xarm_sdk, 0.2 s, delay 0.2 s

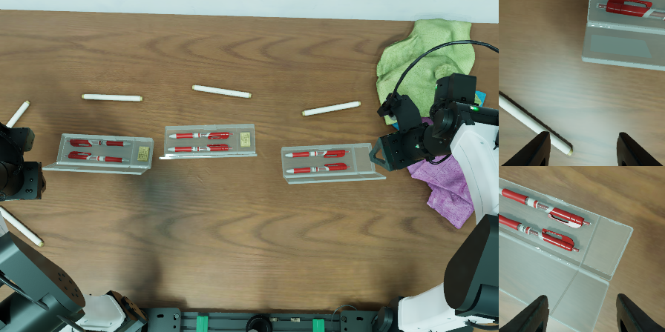R 345 -246 120, 18 33 -93, 42 -88 -23, 44. L 260 453 128, 19 5 -98, 6 -100 -4, 43. Camera 37 40 930, 32 -2 -95, 1 -100 2
right.set_servo_cartesian([344.7, -246.0, 119.9, -166.0, -17.4, 21.2])
right.set_gripper_position(412)
left.set_servo_cartesian([259.6, 452.7, 128.4, -177.8, -11.4, 3.2])
left.set_gripper_position(407)

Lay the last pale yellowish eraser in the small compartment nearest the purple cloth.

right.set_servo_cartesian([312.7, -392.5, 127.1, -171.6, -6.7, -22.6])
right.set_gripper_position(407)
left.set_servo_cartesian([201.7, 518.6, 110.4, -179.5, -13.7, 50.8])
left.set_gripper_position(408)
